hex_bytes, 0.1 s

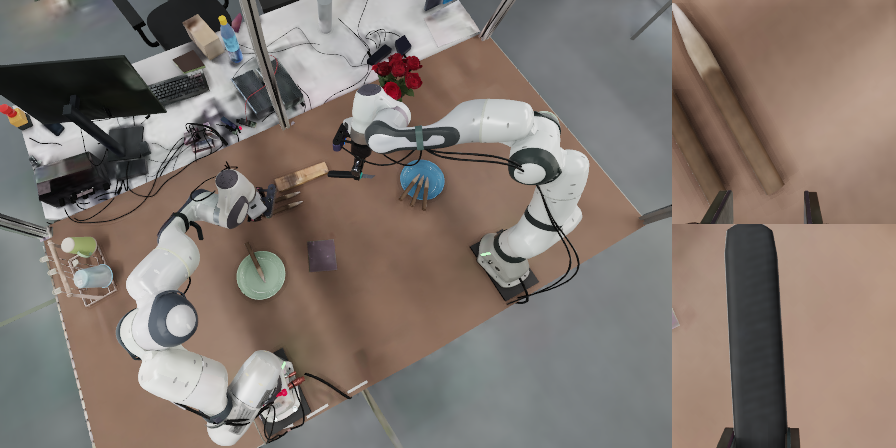R 85 1110 542, -3 95 -30, 30 30 90, 26. L -299 1229 437, 9 99 5, -11 6 -99, 41. Camera 1343, 0 96 29, 100 0 0

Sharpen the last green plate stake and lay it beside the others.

800800800800800800FFF7E68747E17FD7EE8E3895
